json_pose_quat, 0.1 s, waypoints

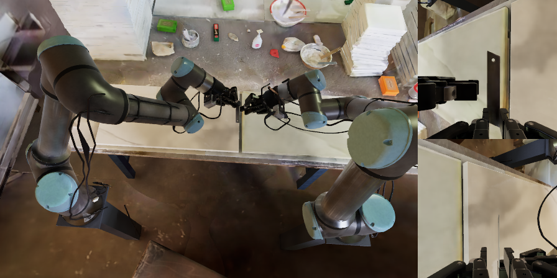R 407 -107 94, 0 71 -70, 0 70 71, 26. L 443 -70 82, 0 -70 -71, 0 71 -70, 17. Camera -198 11 1064, 43 2 -90, 6 -100 1
{"right": {"position": [0.407, -0.107, 0.094], "rotation": [0.001, -0.001, -0.923, -0.385], "gripper": 0.026}, "left": {"position": [0.443, -0.070, 0.082], "rotation": [0.001, -0.002, 0.925, -0.379], "gripper": 0.017}}

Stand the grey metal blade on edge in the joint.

{"right": {"position": [0.409, -0.103, 0.094], "rotation": [-0.001, -0.001, -0.926, -0.378]}, "left": {"position": [0.443, -0.068, 0.079], "rotation": [-0.001, 0.002, 0.924, -0.381], "gripper": 0.000}}
